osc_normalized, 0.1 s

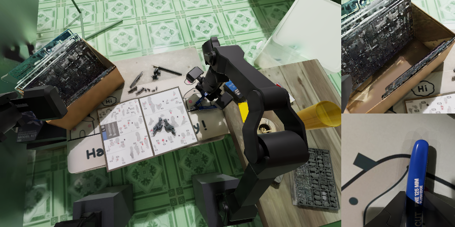R 406 -229 17, -1 0 -100, -81 -59 0, 10. L 352 230 280, 75 2 -66, 2 -100 0, 86. Camera 177 -56 584, 29 -4 -96, -13 -99 0

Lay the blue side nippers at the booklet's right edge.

[0.000, 0.005, -0.009, 0.000, 0.000, 0.000, 0.91, 0.000, 0.000, 0.000, 0.000, 0.000, 0.000, -1.00]
